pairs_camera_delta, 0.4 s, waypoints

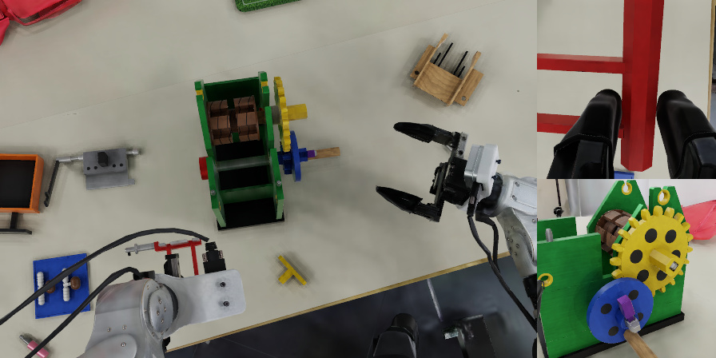R 156 -23 701, -95 -32 -3, 31 -92 25, 81. L -102 141 679, 13 10 99, 16 98 -12, 15. Camera 835, 0 -25 -97

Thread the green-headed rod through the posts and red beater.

R: position x=+0 y=+0 z=+0 rotation rx=+0.1 ry=+0.0 rz=+0.0 grip=+1 | L: position x=+33 y=-71 z=-35 rotation rx=-1.3 ry=+3.6 rz=+0.2 grip=-15
